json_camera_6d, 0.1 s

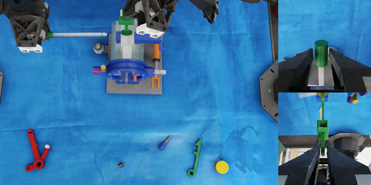R -21 -167 568, -54 17 82, -1 98 -21, 4. L -236 -148 687, 2 23 97, -1 -97 23, 15. Camera 809, 2 -21 -98
{"right": {"position": [-0.021, -0.167, 0.568], "rotation": [0.841, 0.121, 0.528, -0.008, 0.978, -0.210], "gripper": 0.004}, "left": {"position": [-0.236, -0.148, 0.687], "rotation": [-1.000, 0.014, 0.019, -0.009, -0.973, 0.230], "gripper": 0.015}}

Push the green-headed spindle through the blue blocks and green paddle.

{"right": {"position": [-0.021, -0.167, 0.569], "rotation": [0.849, 0.124, 0.514, -0.016, 0.978, -0.210], "gripper": 0.000}, "left": {"position": [-0.235, -0.148, 0.686], "rotation": [-1.000, 0.013, 0.018, -0.009, -0.973, 0.231], "gripper": 0.000}}
